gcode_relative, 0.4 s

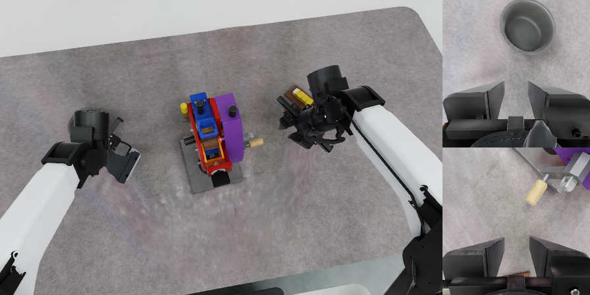R 443 -208 108, 28 27 -92, 68 62 39, 31. L 483 252 90, 49 23 -84, 70 -68 22, 29. Camera 162 1 748, 38 -6 -92, -16 -99 0

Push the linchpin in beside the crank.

T1 G91 G1 X6.2 Y-17.1 Z0.6 A-12.5 B-9.4 C4.7 S32.3
T2 G91 G1 X0.0 Y0.0 Z0.0 A0.0 B0.0 C0.0 S28.7
